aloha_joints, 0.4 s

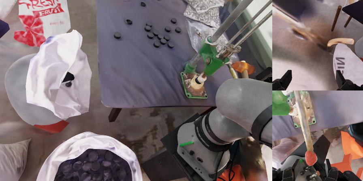R joints -37 -64 -55 -162 -35 96 -13, 16 -709 223, 10 26 -96, -67 -70 -26, 56. L joints 8 -63 5 -163 -1 127 12, 349 534 395, 47 0 -89, -1 -100 0, 89. Camera 84 5 690, 26 -50 -82, -56 -77 29
[0.135, -1.093, 0.083, -2.842, -0.021, 2.219, 0.201, 1.00, -0.654, -1.108, -0.955, -2.832, -0.612, 1.684, -0.222, 0.62]

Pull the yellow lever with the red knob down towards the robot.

[0.135, -1.093, 0.083, -2.842, -0.021, 2.219, 0.201, 1.00, -0.654, -1.113, -0.944, -2.819, -0.595, 1.656, -0.228, 0.62]
